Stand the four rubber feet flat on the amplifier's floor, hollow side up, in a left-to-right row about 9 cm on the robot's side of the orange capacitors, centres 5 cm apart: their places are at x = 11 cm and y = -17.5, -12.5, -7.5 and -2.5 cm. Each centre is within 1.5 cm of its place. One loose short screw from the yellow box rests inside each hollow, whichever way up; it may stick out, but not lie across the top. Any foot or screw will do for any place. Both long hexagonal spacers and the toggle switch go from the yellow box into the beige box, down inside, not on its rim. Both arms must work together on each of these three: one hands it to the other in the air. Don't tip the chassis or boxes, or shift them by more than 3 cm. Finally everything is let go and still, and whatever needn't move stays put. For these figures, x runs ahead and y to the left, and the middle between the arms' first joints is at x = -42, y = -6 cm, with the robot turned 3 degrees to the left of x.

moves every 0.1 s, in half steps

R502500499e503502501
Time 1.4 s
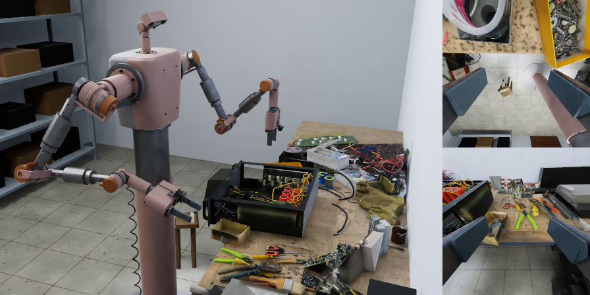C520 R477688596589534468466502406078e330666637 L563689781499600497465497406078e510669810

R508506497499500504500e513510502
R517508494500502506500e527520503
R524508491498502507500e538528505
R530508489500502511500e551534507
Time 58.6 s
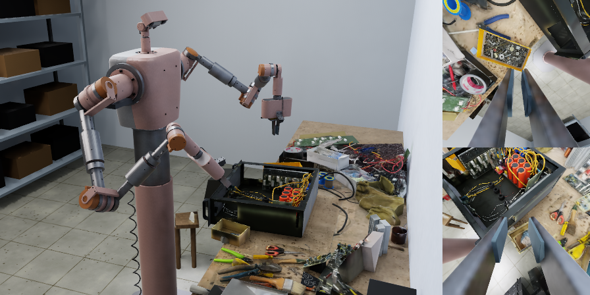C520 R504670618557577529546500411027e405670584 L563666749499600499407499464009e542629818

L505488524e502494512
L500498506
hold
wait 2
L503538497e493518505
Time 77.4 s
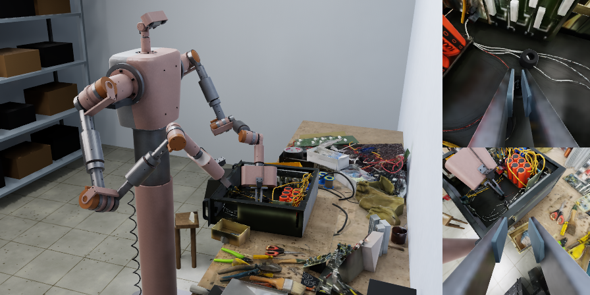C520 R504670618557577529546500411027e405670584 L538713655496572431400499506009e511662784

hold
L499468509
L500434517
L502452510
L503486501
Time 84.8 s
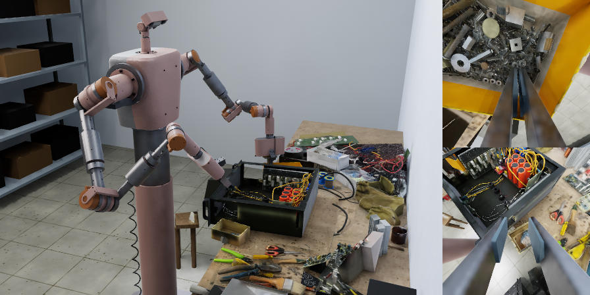C520 R504670618557577529546500411027e405670584 L559715754502599490403500475002e523655835

L501408491
L499402475486506497500
L495414463470510494500
L491420465466512495500
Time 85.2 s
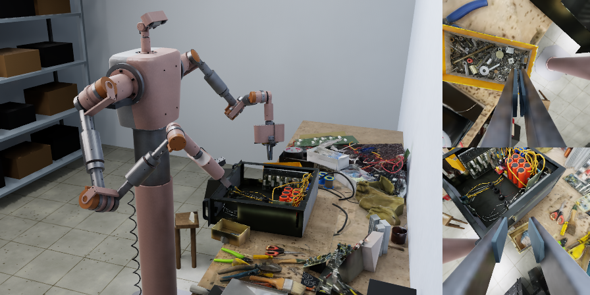C520 R504670618557577529546500411027e405670584 L558697748504597477402499480002e526652836

L494420466468512495500
L497454480482506496500
L499488496
hold
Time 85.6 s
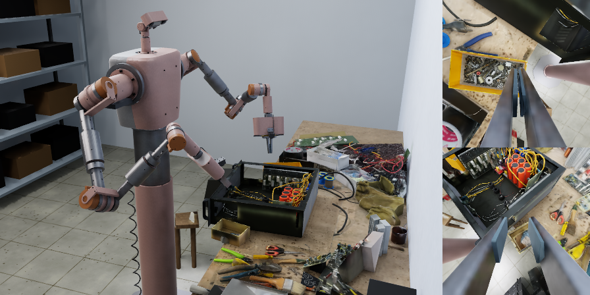C520 R504670618557577529546500411027e405670584 L557689745504594466401499484002e525652838

hold
hold
L484494444491504499500e499512468
L441472321471512496500e493538398
L396440234453518494500e482552345
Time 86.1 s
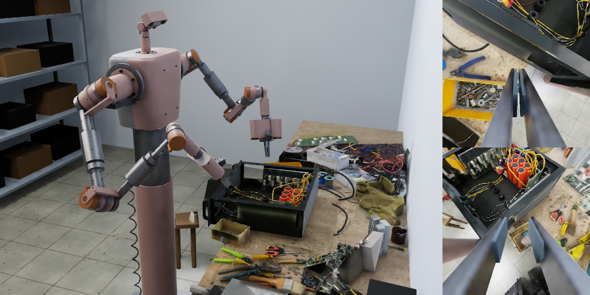C520 R504670618557577529546500411027e405670584 L550685722504588453401499489002e524655829

L397434278457516494500e477538368
L446464400480508499500e486516439
L489492481
hold
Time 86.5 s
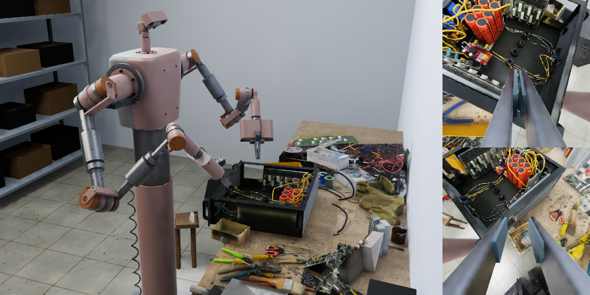C520 R504670618557577529546500411027e405670584 L540678700502581441400499495002e521660813

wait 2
L502512489e497504492
L508546459e487512475
L511584430499498503500e475520456
L505612415e467526446
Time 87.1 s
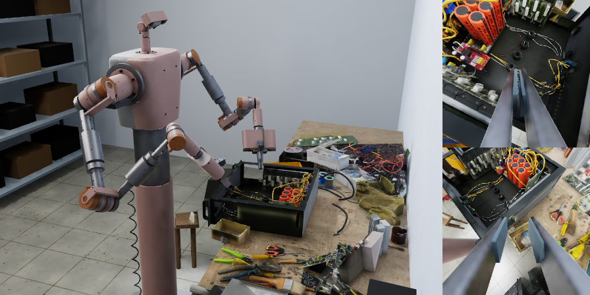C520 R504670618557577529546500411027e405670584 L542690691503580440400499494002e518662808

L499620417e464524443
L492608433502502499500e466520448
L492572460e477512466
L494530485e491506486
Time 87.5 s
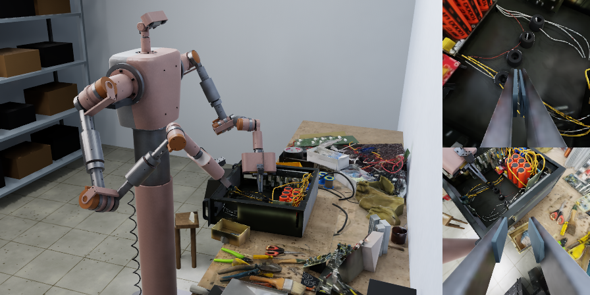C520 R504670618557577529546500411027e405670584 L541709679502581441400499494002e513666799

L499506496
hold
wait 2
L500502487
L502504476
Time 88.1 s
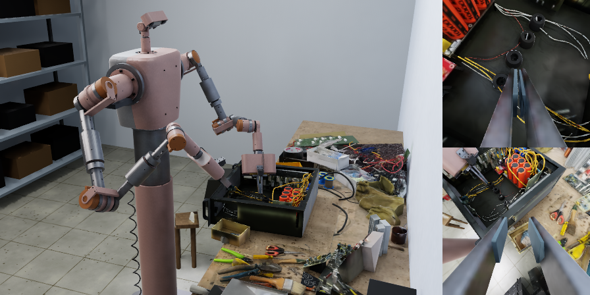C520 R504670618557577529546500411027e405670584 L541710678502581441400498494002e512666798

L505506473
L505506473
L505506473501500497500
L505506473
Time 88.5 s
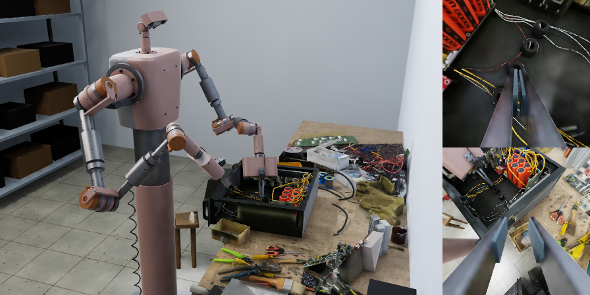C520 R504670618557577529546500411027e405670584 L542711673503581441400499494002e512665793

L504506471
L505504473
L504504475
L504506475
